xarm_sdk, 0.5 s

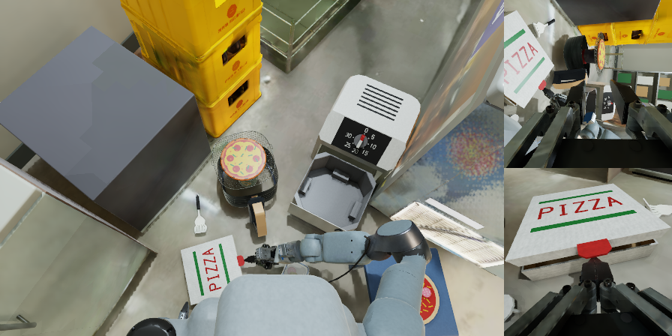R 240 75 66, -8 83 -56, 99 10 0, 0. L 69 235 341, 94 -15 -31, 30 -7 95, 30. Camera 74 31 1449, 37 2 -93, 2 -100 -1
right.set_servo_cartesian([239.8, 75.2, 65.6, 179.9, -56.1, 95.9])
right.set_gripper_position(0)
left.set_servo_cartesian([68.6, 234.6, 341.4, 108.0, -1.1, 80.5])
left.set_gripper_position(253)

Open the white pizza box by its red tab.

right.set_servo_cartesian([230.5, 108.0, 161.0, 180.1, -60.3, 95.8])
left.set_servo_cartesian([68.6, 234.6, 341.5, 108.0, -1.2, 80.5])
left.set_gripper_position(252)
